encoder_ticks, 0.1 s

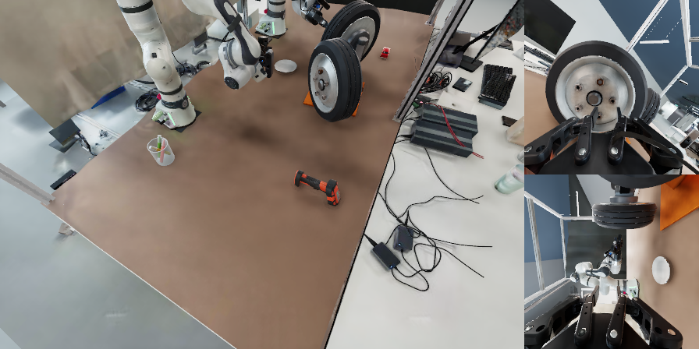R joints 46 -2 -16 -158 116 101 -69, 285 -97 262, -3 100 0, 0 0 -100, 40. L joints 77 16 -96 -167 -164 111 155, 457 281 224, 84 -55 -2, -43 -68 60, 42. Camera 853 -1130 863, -29 48 -83, 87 50 -2
2567,2031,1865,254,3372,3201,1259,40,2929,2225,958,152,178,3306,3808,42

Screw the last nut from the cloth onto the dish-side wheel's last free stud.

2567,2031,1865,254,3372,3201,1259,40,2946,2235,949,147,202,3295,3809,42
